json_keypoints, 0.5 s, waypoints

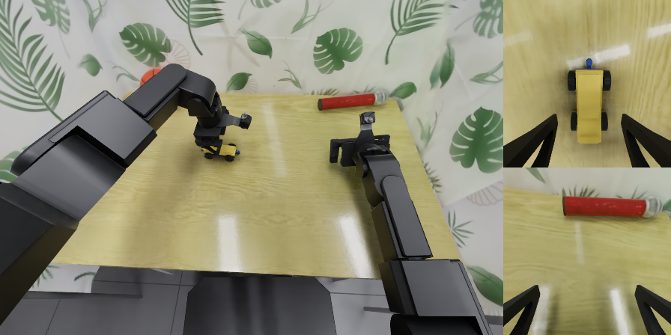R 605 -258 64, 84 -6 -54, 1 -99 12, 99. L 608 122 63, -1 -11 -99, -99 14 -1, 67. Base. Camera 218 27 579, 51 0 -86, 0 -100 0
{"right": {"points": [504.6, -250.5, 128.8, 604.5, -198.5, 56.4, 605.6, -316.5, 70.8]}, "left": {"points": [609.2, 135.1, 182.1, 565.2, 128.5, 62.5, 651.1, 115.9, 63.1]}, "base": [0.0, 0.0, 0.000]}

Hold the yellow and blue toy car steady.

{"right": {"points": [504.6, -250.7, 128.8, 604.5, -198.7, 56.4, 605.6, -316.7, 70.8]}, "left": {"points": [607.7, 139.2, 152.7, 568.7, 131.9, 33.2, 644.6, 120.8, 33.7]}, "base": [-0.1, 0.1, 0.000]}
